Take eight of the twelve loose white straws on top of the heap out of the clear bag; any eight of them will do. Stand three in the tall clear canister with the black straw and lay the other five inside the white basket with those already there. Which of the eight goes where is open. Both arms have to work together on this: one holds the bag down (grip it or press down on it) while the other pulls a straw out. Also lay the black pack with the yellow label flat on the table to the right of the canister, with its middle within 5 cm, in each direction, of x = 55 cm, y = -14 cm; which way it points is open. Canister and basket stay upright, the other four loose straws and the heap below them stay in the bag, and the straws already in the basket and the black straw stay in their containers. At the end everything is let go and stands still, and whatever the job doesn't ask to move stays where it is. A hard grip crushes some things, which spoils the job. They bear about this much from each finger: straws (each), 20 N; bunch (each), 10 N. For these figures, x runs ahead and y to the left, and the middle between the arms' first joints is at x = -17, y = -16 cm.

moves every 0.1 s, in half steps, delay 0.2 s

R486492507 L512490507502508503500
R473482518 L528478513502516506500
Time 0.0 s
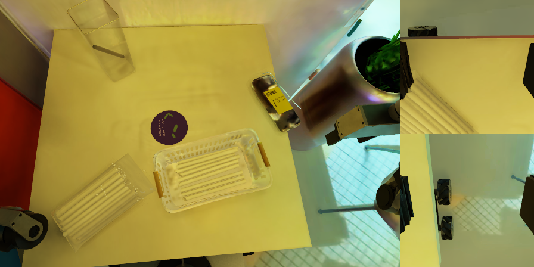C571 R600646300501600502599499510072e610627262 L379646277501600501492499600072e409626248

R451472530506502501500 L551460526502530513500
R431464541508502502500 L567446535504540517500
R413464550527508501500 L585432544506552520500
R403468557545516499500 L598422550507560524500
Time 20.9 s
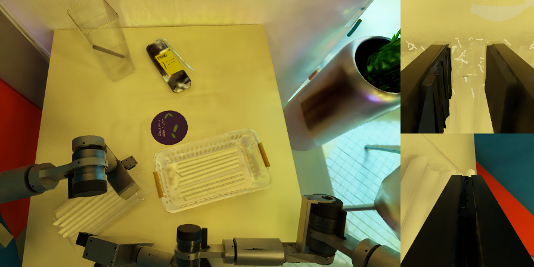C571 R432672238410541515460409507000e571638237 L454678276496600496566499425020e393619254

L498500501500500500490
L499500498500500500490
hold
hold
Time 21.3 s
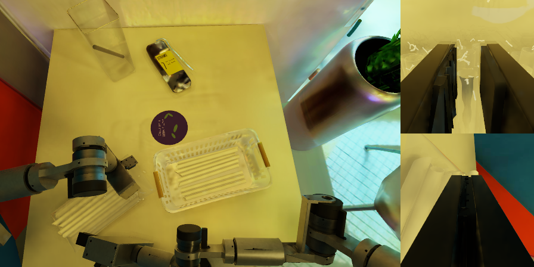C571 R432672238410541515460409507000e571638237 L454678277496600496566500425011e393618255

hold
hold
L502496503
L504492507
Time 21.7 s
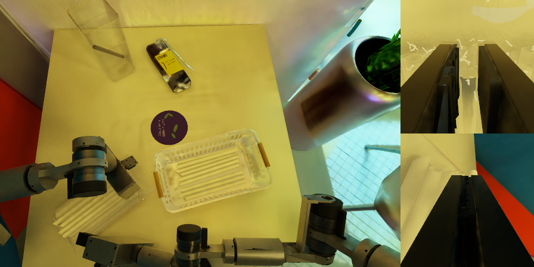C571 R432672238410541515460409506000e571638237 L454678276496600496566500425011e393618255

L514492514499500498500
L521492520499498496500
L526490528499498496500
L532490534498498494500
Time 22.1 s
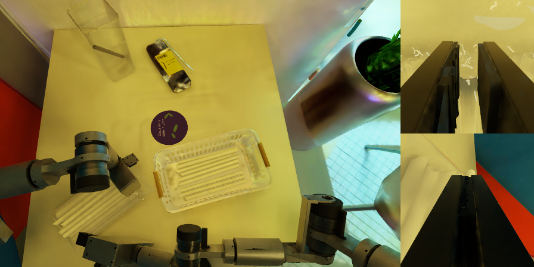C571 R432672238410541515460409507000e571638237 L455677279497600495567499425011e395616257

L538490539500496493500
L540492543501496494500
L545490547501496494500
L548486550503496493500
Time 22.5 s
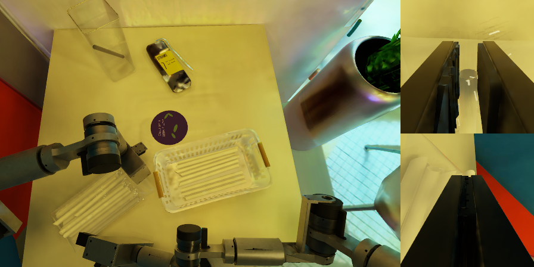C571 R432672238410541515460409507000e571638237 L463676287501600494568495427011e400613260

L551484555504496492500
L554482560504496492500
L549480556507496493500e536456522
L545480549507496493500e529458519
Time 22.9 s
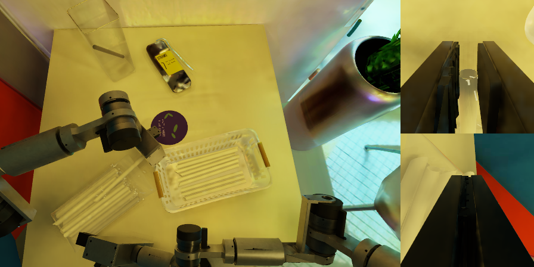C571 R432672238410541515460409507000e571638237 L473673299507600497571493430011e408607264

L530484538504498495500
L522488526503500498500
L512494511
L504498502
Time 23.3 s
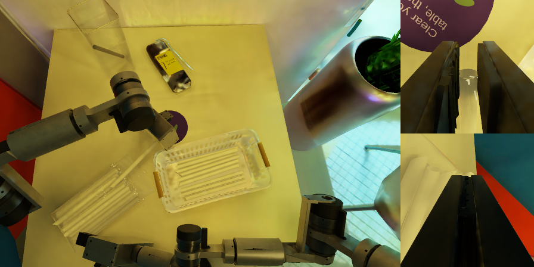C571 R432672238410541515460409507000e571638237 L481670307511599500572493431011e414601266

hold
hold
L499482506505494497500
L497464509513490494500
L489438517522482490500
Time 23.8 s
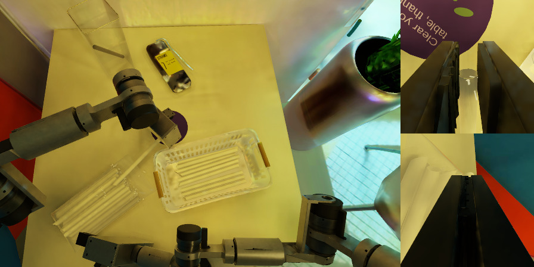C571 R432672238410541515460409507000e571638237 L482667307513599504573493432011e412600267

L486416522527474487500
L479394530535468484500
L475378538541464482500
L466378549541466485500
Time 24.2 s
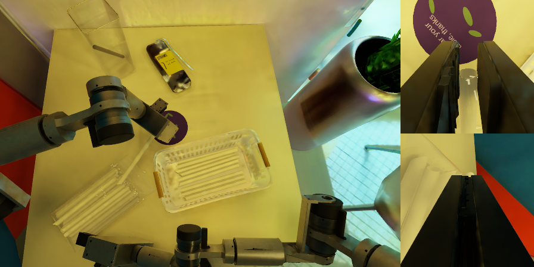C571 R432672238410541515460409507000e571638237 L479651312518595526584498446011e404601268

L459380558538466489500
L451388571534466494500
L448396578531468496500
L442402582528468498500e503470515
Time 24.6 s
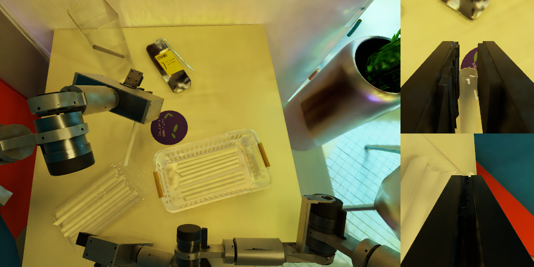C571 R432672238410541515460409507000e571638237 L470626324515582555595503470011e398598270

L440404583526468499500e507468514
L441406585525468498500
L441404585526470499500
L438404584524468501500
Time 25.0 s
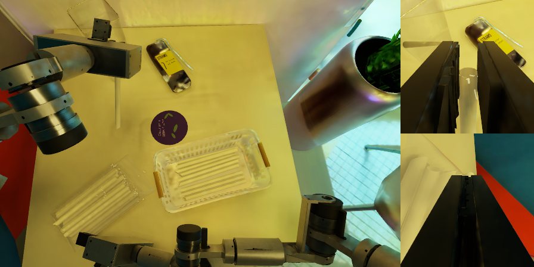C571 R432672238410541515460409507000e571638237 L457606342499569572600506496011e399590274

L438404584524468501500
L440404583526470499500
L438404584526468499500
L437418590526470499500e528462506
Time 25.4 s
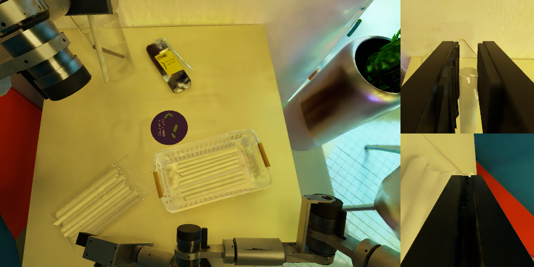C571 R432672238410541515460409507000e571638237 L444586361481555581598504520011e401579277

L439432593526474499500e528472503
L443464598523480499500
L445482601523486499500
L459524573517490501500
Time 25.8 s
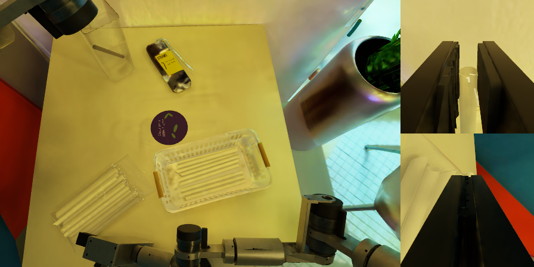C571 R432672238410541515460409507000e571638237 L431572382465539585592497539011e405573278

L478556543511492502500
L499580513
L511588488
L515594483
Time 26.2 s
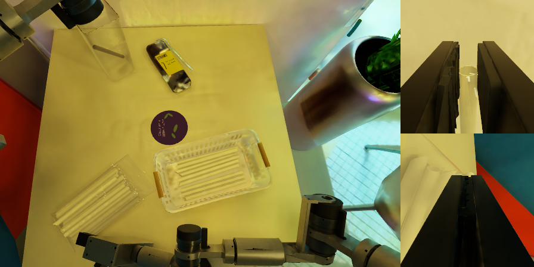C571 R432672238410541515460409507000e571638237 L425582393460531586590493544011e408576276

L515594483
L517592482
L517592482
L517592482
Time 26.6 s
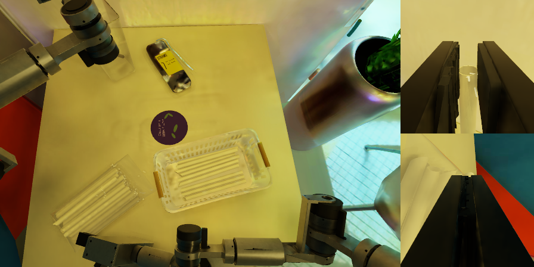C571 R432672238410541515460409507000e571638237 L429601389460531586590493544011e409586274

L517592482
L513578484
L510564486
L508546490
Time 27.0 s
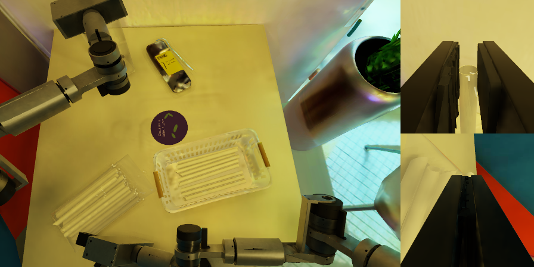C571 R432672238410541515460409507000e571638237 L432619385460531586590493544011e411594270

L507536493
L505520497
L502506499
hold
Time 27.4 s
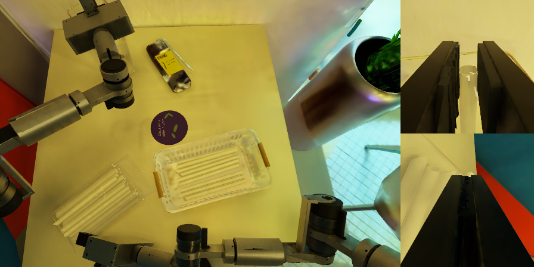C571 R432672238410541515460409507000e571638237 L433627384460531586590494544011e413598268

hold
L500500500500502500512
L502500499500502500512
hold
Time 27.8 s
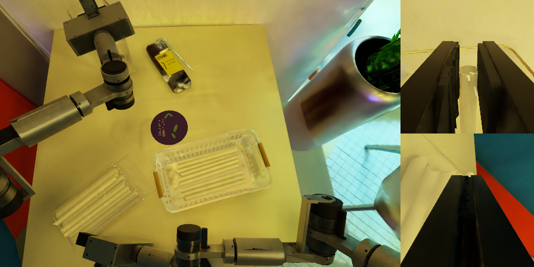C571 R432672238410541515460409507000e571638237 L434627384461531587590493543019e413598268

hold
hold
hold
L503488491
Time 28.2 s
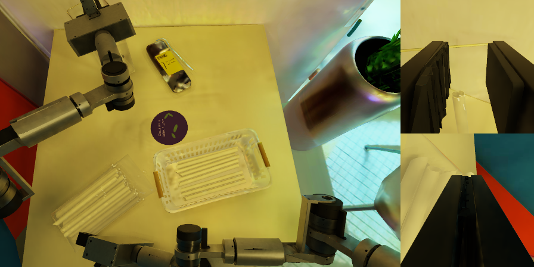C571 R432672238410541515460409507000e571638237 L434627384461531587590493543023e412598268

L508476480
L518466459497500499500
L528462441493502500500
L536474431486504500517
L537488425481504501517
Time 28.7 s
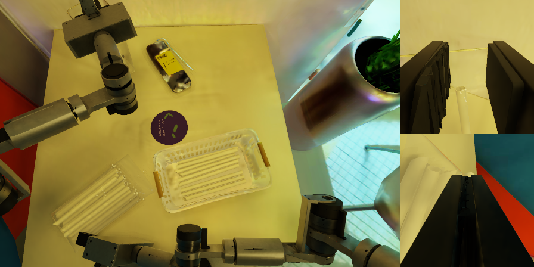C571 R432672238410541515460409507000e571638237 L438620375461533586590495543023e410598268

L529494442486504500500
L522498461492502498500
L511500481
L504498495
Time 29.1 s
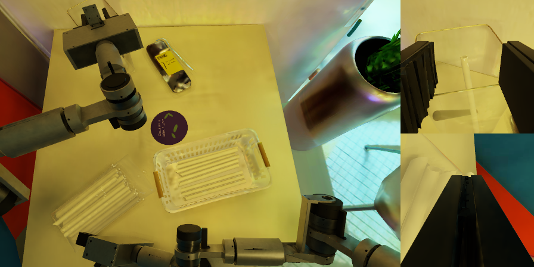C571 R432672238410541515460409507000e571638237 L442618363462542583591500542040e409599268

hold
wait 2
L504508495497502502500e499502498
L512526478488506503500e498510494
L519548456478512503500e495522489
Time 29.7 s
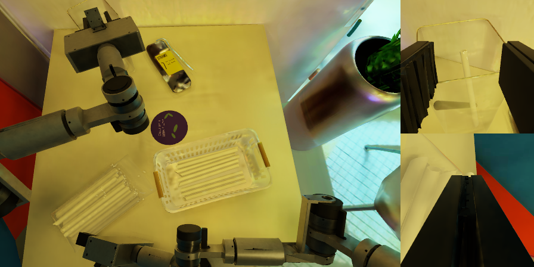C571 R432672238410541515460409507000e571638237 L444619362463543582591500541040e409600268

L529568435469518504500e493532483
L534582415461524507500e493540476
L540588394454532507500e493546471
L541586377451538506500e491550465
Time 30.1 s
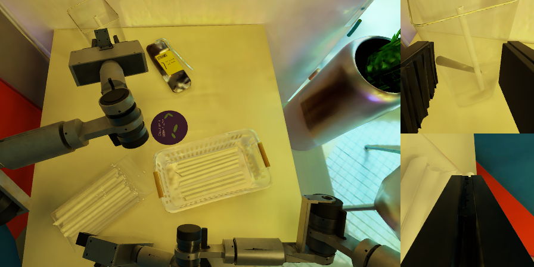C571 R432672238410541515460409507000e571638237 L449632348471559575595513527040e408605264

L538578366451542506500e491552461
L536568359452546503500e492552455
L532554356455550501500e489552452
L526540358458554499500e488550450
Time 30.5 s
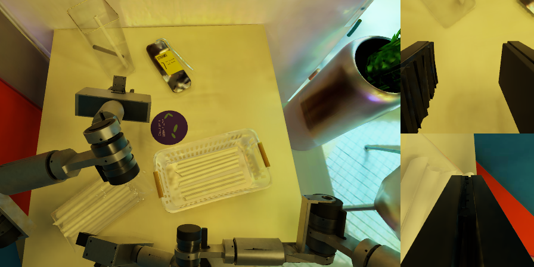C571 R432672238410541515460409507000e571638237 L457648320488582556597521489040e406616256

L518526365463554496500e490546449
L511514375469550494500e491542451
L505504389476546492500e491536453
L500498406482542491500e491530458
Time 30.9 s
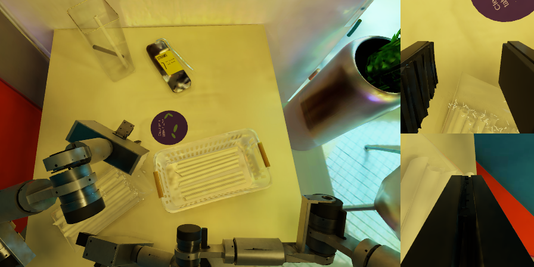C571 R432672238410541515460409507000e571638237 L461654291508594532584511447040e404625246

L496496426487534492500e493524464
L496498447491524494500e497516473
L497498471495514496500e499508484
L499498488e499502496
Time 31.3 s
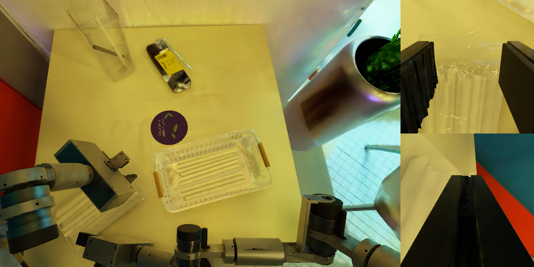C571 R432672238410541515460409507000e571638237 L461653275519596518567501426040e403630239

hold
hold
hold
hold
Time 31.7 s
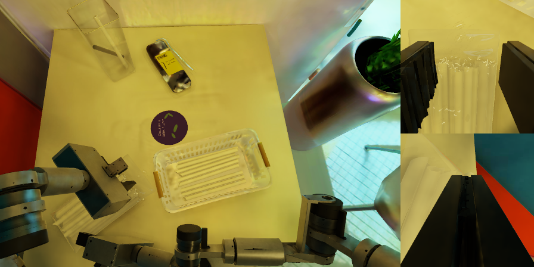C571 R432672238410541515460409507000e571638237 L461653274521596517565499424040e402631238

L501516502500500500479
L504530502500500500479
L505552504499500503493e461500499
L507568507e452500501
L503572508
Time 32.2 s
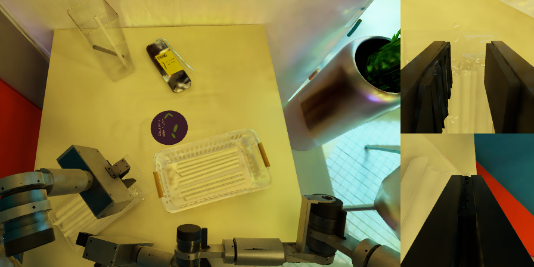C571 R432672238410541515460409507000e571638237 L463659274521596517565499424020e399632236

L506570506
L499552498
L492534491e466498499
L489522491e466494506
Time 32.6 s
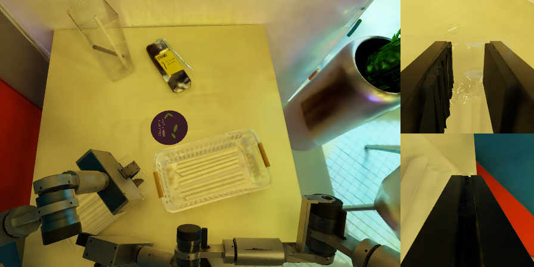C571 R432672238410541515460409507000e571638237 L464672275520596517566499425019e393633235

L486516493
L493508497
hold
hold
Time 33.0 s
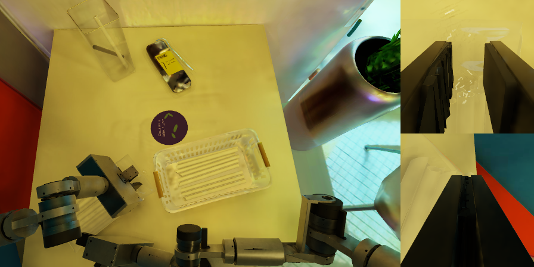C571 R432672238410541515460409507000e571638237 L462676274520597517565500424019e389633234

hold
L495498496
L490498492
L487500492
L489502491
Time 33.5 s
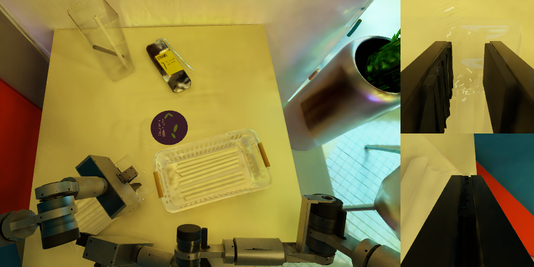C571 R432672238410541515460409507000e571638237 L461676273520596517565499424019e388633233

L489500491
L489500491e480496499
L494504494e482496502
L497508499
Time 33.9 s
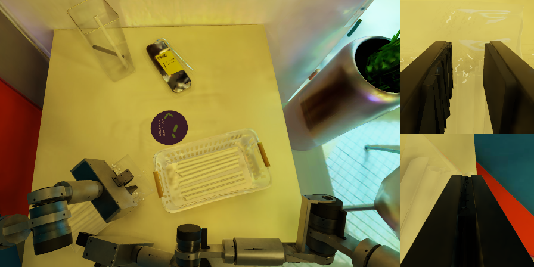C571 R432672238410541515460409507000e571638237 L458676271520597517566500424019e386633232

L500508500
L500508500
L500504500
hold
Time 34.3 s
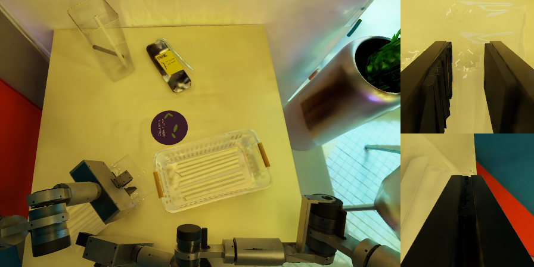C571 R432672238410541515460409507000e571638237 L458677271520596517565500424019e384633232

L499500498500500500490
L500500500500500500490
hold
hold
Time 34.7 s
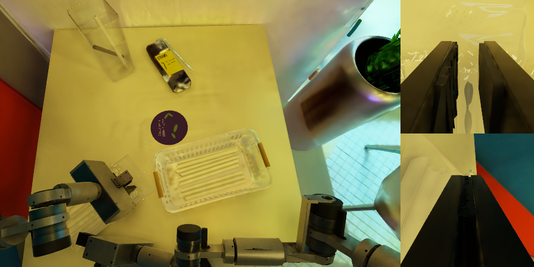C571 R432672238410541515460409506000e571638237 L458677271520596517565500424011e384633232

hold
hold
L502496503
L506492506
L513492513499498496500
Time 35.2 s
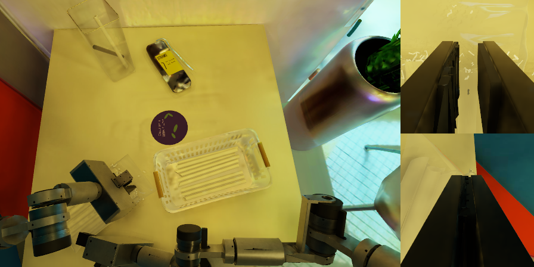C571 R432672238410541515460409506000e571638237 L458677271520596517565500424011e385633233

L519492518499496496500
L523492528498494497500
L529490533498492494500
L532490541497488492500
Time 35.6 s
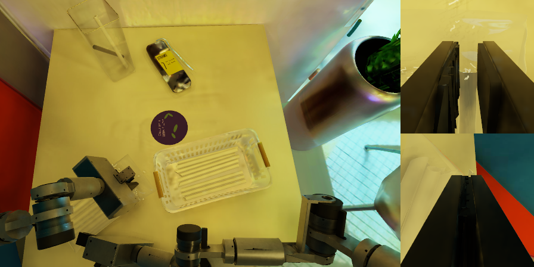C571 R432672238410541515460409506000e571638237 L461676275521596516567498426011e387632235

L534492547497486492500e517482537
L532490555499482491500e511478538
L527488562501478490500
L525484570502476489500
